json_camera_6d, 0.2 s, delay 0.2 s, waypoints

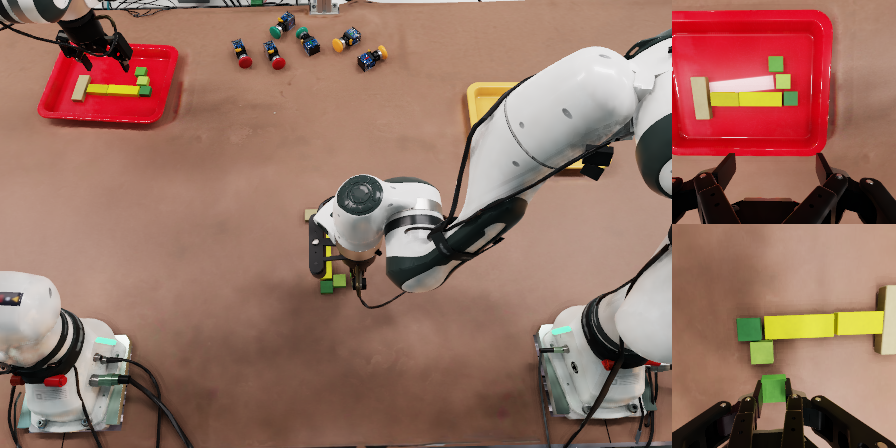R 45 101 1027, 1 40 91, -4 -91 40, 27. L -540 -367 1119, 1 42 91, 100 6 -4, 88. Camera 1016, -1 -41 -91
{"right": {"position": [0.045, 0.101, 1.027], "rotation": [-0.999, 0.042, -0.004, -0.040, -0.914, 0.403], "gripper": 0.027}, "left": {"position": [-0.540, -0.367, 1.119], "rotation": [0.069, -0.907, 0.415, 0.998, 0.057, -0.041], "gripper": 0.088}}

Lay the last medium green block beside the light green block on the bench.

{"right": {"position": [0.038, 0.108, 1.041], "rotation": [-0.999, 0.042, -0.002, -0.039, -0.909, 0.416], "gripper": 0.000}, "left": {"position": [-0.540, -0.367, 1.118], "rotation": [0.069, -0.907, 0.414, 0.998, 0.057, -0.041], "gripper": 0.088}}
